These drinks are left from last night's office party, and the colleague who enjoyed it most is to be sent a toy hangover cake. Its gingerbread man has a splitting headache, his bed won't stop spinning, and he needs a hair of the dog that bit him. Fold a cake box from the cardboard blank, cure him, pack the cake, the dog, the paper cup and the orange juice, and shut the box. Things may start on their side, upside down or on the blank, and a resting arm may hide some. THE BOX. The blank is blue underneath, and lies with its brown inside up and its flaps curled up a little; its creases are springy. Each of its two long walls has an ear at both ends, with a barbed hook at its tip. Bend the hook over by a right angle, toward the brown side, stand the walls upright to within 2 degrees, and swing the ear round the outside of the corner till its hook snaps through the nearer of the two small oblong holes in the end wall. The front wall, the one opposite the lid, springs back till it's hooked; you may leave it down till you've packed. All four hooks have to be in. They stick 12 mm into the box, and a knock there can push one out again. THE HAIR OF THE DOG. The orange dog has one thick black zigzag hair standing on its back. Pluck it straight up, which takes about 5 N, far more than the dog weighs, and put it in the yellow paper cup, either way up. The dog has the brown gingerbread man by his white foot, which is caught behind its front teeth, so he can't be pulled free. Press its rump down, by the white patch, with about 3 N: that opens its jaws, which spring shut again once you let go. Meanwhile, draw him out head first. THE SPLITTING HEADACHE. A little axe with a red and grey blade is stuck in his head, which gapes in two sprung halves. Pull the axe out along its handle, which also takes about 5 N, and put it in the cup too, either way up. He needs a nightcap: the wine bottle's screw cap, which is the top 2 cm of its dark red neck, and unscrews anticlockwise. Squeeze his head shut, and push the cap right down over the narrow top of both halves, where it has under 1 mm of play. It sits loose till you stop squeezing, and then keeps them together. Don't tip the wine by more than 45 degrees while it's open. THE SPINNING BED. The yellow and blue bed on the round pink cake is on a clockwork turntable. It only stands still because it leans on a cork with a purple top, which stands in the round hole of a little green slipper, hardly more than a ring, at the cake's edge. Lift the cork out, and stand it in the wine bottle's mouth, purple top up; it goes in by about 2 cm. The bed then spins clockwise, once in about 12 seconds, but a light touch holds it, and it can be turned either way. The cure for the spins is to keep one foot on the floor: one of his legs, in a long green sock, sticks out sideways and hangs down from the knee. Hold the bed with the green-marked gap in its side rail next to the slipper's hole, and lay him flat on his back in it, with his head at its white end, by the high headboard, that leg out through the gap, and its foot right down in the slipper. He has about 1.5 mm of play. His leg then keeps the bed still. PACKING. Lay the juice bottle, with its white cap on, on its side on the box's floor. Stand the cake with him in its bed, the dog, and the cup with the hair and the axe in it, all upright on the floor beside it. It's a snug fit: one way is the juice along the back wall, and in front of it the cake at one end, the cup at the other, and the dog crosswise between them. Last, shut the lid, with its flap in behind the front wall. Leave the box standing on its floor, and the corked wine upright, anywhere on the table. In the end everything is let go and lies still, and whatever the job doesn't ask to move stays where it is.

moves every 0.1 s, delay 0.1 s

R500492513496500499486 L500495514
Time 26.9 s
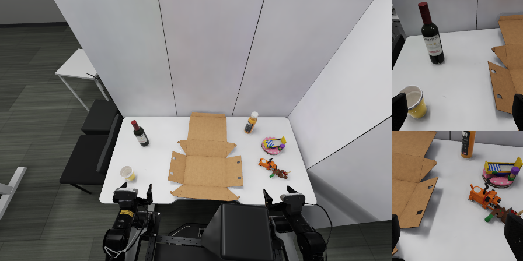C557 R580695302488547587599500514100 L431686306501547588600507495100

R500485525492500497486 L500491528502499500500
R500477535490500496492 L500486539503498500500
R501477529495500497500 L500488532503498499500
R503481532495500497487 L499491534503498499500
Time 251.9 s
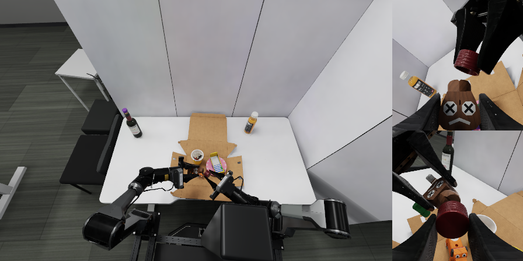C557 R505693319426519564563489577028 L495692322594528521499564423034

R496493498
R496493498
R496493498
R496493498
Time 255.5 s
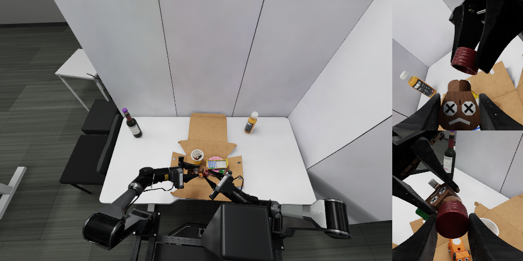C557 R504691319425518563563490577028 L495692322594528521499564423034

hold
hold
hold
hold
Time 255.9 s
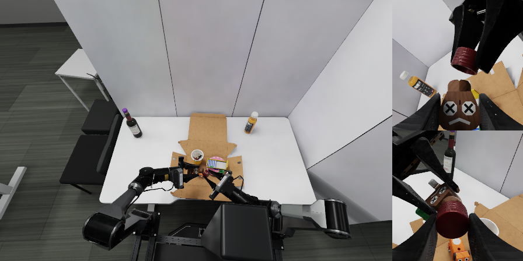C557 R504691319425518563563490577028 L495692322594528521499564423034

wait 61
R497502501499502499490
R493503501499503497490
R489505501498503496490
R488508501498504495490
R492507501499502496490
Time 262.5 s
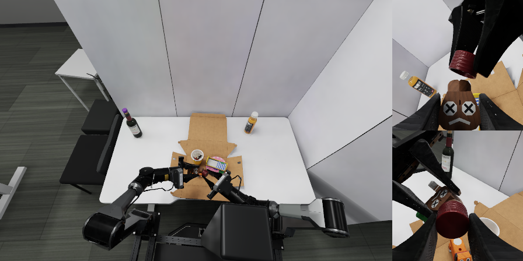C557 R502691319427520565565491576028 L495692322594528521499564423034

R496506500500501497490
R499504501
R499503501
R500502506
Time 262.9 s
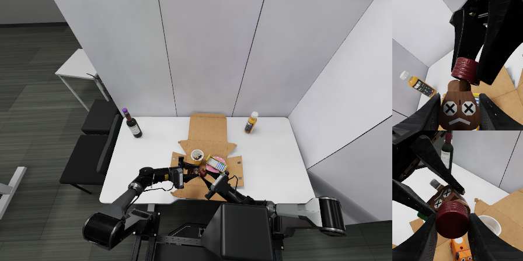C557 R501692319428522566565491575028 L495692322594528521499564423034

R501501510
R501501513
R501500514
R500499510
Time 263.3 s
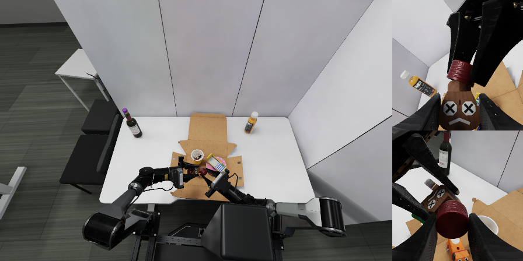C557 R502692321428523566565490575028 L495692323594528522499564423034

R500499507
R500499506500497500490 L501501498
R500498506499493499490 L501501498
R500498506498490499490 L501500498
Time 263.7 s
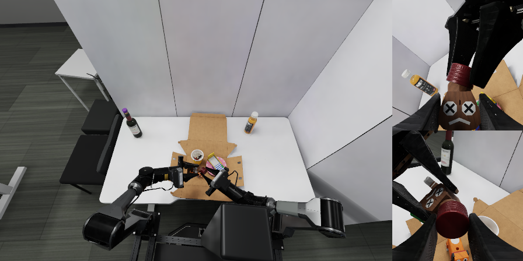C557 R501693322426524563563490577028 L494692323593528523500564423034

R500498505497489499490 L501500497
R500498504497489499490 L501500497
R500498504496488499490 L501500497
R500498504496488499490 L501500497
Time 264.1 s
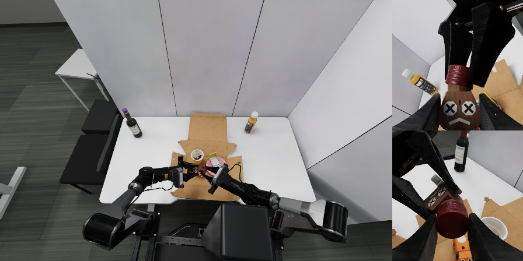C557 R501693323419528552552493585028 L494692323593528523500564423034

R500499504496488499490 L501500497
R499499504496488499490 L501500497
R499500504495488499490 L501501497
R498500504495488499490 L501501497
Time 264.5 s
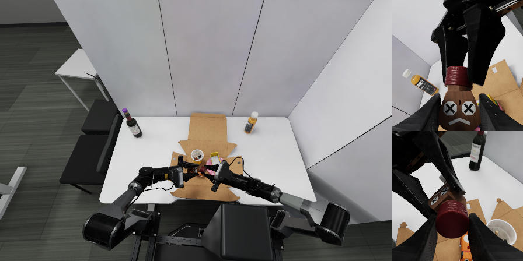C557 R501692324413531539540496592028 L494691324593528523500564423034

R498500505495488498490 L501501497
R499500504496492499490 L501501497
R500500504497496500490 L501502497
R499501502 L501502497
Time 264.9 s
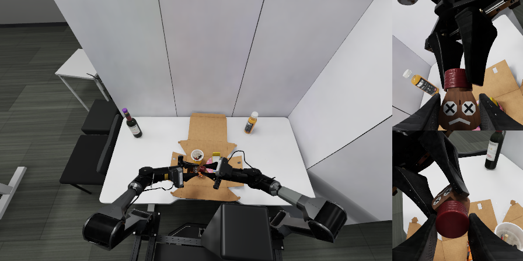C557 R500692324410534527528500596028 L494691323593527523500564423034

R497501501 L501502497
R495502500 L500502498
R494503499 L500502498
R494504500 L500502498
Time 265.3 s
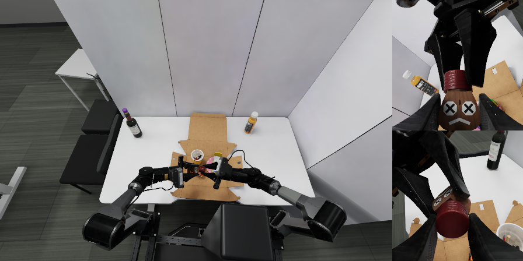C557 R500692324409533526528501596028 L495691323594527522500564423034

R494504499 L500503499
R494504498 L500503499
R494505497 L501503498
R494504496 L501502497
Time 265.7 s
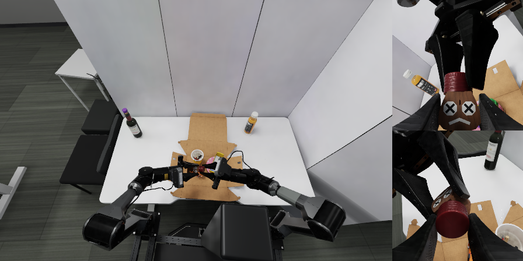C557 R499692324410533528530500595028 L494691323593527523500564423034

R495504495 L501502497
R495504495 L502502496
R495504495 L502502496
R495504495 L502502496
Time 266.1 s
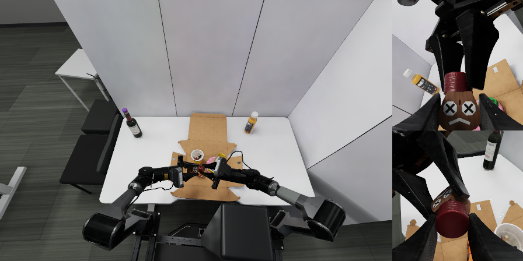C557 R499693324410533529531499595028 L494691324593528523500564423034

R495504495 L502502496
R495504495 L502502496
R495504495 L502502496
R495504495 L502501496
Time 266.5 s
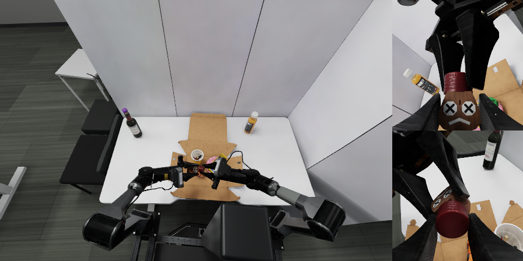C557 R499693324410533529531499595028 L494691324593528523500564423034

R495504495 L502502496
R495504495 L502501496
R495503495 L502501496
R495503495 L502501496
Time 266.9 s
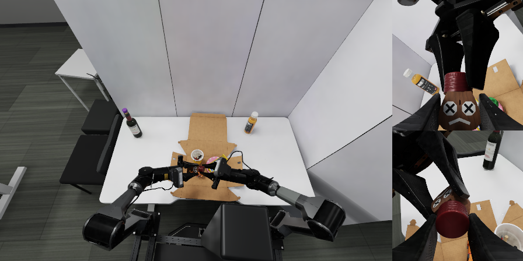C557 R499693324410533529531499595028 L494691324593528523500564423034

R495504495 L502501496
R495503495 L502502496
R495503495 L502502496
R495503495 L502501496
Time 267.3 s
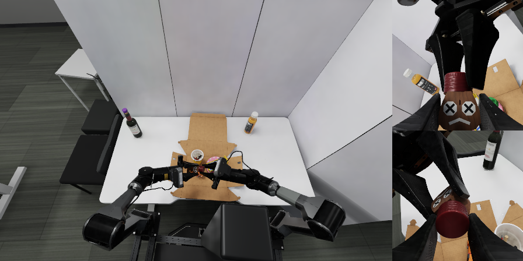C557 R499693324410533529531499595028 L494691324593528523500564423034

R495503495 L502501496
R495503495 L502501496
R495503495 L502501496
R495503495 L502501496
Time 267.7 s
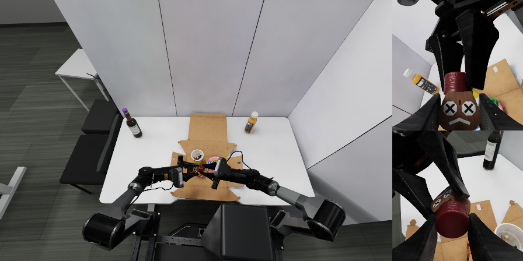C557 R499693324410533529531499595028 L494691324593528523500564423034

R495503495 L502501496
R495503495 L502501496
R495503495 L502501496
R495503495 L502501496
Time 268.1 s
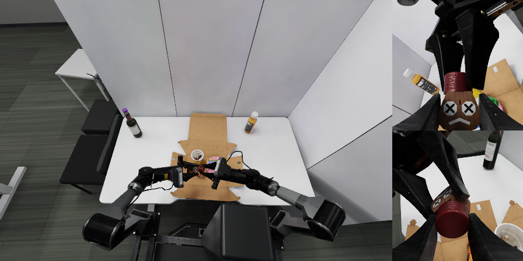C557 R499693324410533529531499595028 L494691324593528523500564423034

R495503495 L502501496
R495503495 L502501496
R495503495 L502501496
R495503495 L502501496
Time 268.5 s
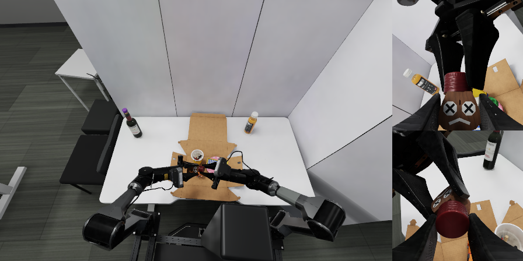C557 R499693324410533529531499595028 L494691324593528523500564424034

R495503496 L502501496
R495503495 L502502496
R495503495 L502501497
R495503495 L502501496
